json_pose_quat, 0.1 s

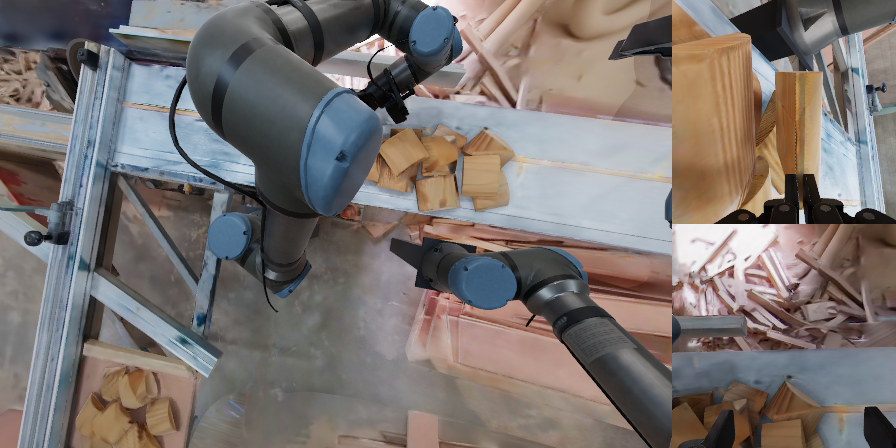R 377 -358 508, 45 1 -89, 0 -100 -1, 88. L 364 96 201, -52 75 -40, -4 45 89, 7. Camera 75 -2 857, 0 9 -100, 17 -98 -9
{"right": {"position": [0.377, -0.358, 0.508], "rotation": [0.004, -0.973, 0.002, -0.232], "gripper": 0.088}, "left": {"position": [0.364, 0.096, 0.201], "rotation": [0.219, 0.156, -0.823, -0.500], "gripper": 0.007}}

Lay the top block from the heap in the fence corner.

{"left": {"position": [0.363, 0.110, 0.232], "rotation": [0.219, 0.155, -0.824, -0.499], "gripper": 0.000}}
